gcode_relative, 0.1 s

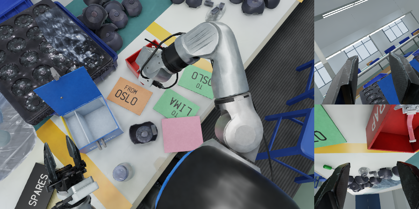R 280 -294 101, 5 -57 -82, 100 -2 7, 54. L 295 88 278, 64 -59 49, -30 -78 -54, 33. Camera 102 10 690, 18 -25 -95, -82 -57 0

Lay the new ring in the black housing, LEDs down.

T1 G91 G1 X0.0 Y0.0 Z0.0 A0.0 B0.0 C0.0 S55.7
T2 G91 G1 X-10.7 Y-13.9 Z-10.2 A7.2 B-4.0 C-4.5 S33.2
